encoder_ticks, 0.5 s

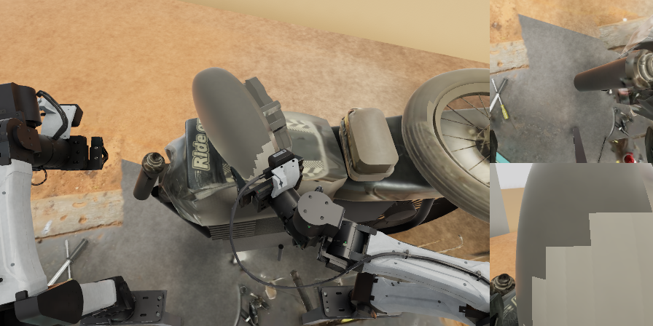R joints 65 60 46 13 35 1, 235 -28 100, 86 51 -1, 51 -86 0, 98. L joints 13 78 99 -84 7 12, 276 353 67, 47 -1 -88, 0 -100 1, 98. Camera -85 9 632, 51 -2 -86, -2 -100 1
2790,2735,2572,2199,2444,2056,98,2197,2931,3175,1089,2128,2180,98

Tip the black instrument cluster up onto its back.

2789,2736,2578,2199,2438,2049,95,2197,2931,3175,1089,2128,2180,98
